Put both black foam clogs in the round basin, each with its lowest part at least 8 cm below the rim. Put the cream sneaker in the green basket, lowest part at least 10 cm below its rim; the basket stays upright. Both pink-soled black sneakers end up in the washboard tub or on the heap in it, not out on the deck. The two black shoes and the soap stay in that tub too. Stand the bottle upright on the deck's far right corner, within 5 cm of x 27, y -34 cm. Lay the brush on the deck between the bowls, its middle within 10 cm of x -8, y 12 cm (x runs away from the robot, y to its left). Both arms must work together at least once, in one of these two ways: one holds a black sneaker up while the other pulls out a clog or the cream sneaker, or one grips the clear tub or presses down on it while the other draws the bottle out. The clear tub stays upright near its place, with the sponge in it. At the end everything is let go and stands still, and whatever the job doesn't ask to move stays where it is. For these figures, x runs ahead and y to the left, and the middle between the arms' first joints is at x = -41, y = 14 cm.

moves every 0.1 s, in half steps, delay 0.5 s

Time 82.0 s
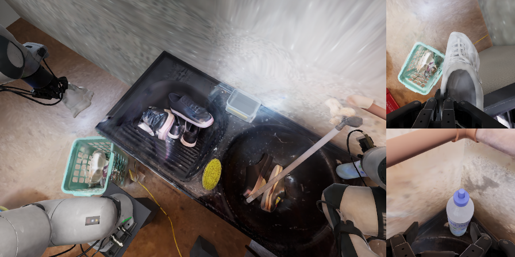C569 R642644276563575522529503404090e533553179 L363667341501600496586501551009e406552243

R417460451488488511500 L451564447500522500491
R436476456492492509500 L451564445499522498491
R455492461492494507500 L452564444499522498491
R470506467492496507500 L451564447499522498491
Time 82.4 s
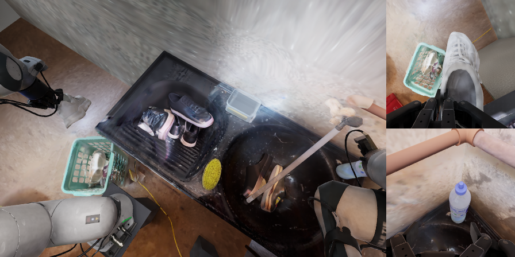C569 R632636273559578523533503406090e524551171 L354676334502600494591501542009e404553246

R477512472492496507500 L454564448499522498491
R480512477494498506500 L454566448499522498491
R481510479493498504500 L455566450500520496491
R482506480495498503500 L460570449500518496491
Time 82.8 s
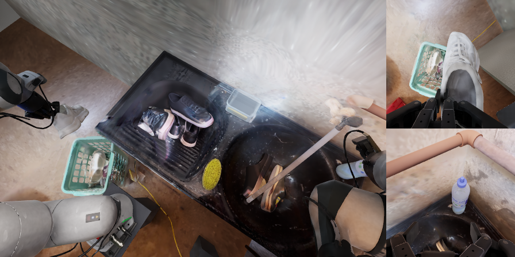C569 R623629270556580524537502407090e518551164 L346686326501600493594501533009e402554249

R488502486 L462574450502518496491
R491500492 L465576451502518496491
R496498498 L471582452502516496491
L476584454502514496491
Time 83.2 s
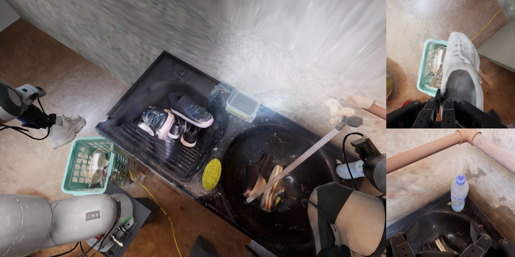C569 R622629269554581523537501407090e516551162 L338695318500600491597502523009e400555254

L480586456503514498491
R502502503 L491590459505512497491
R502502503 L496594461505512497491
R504502502 L501594461506510499491
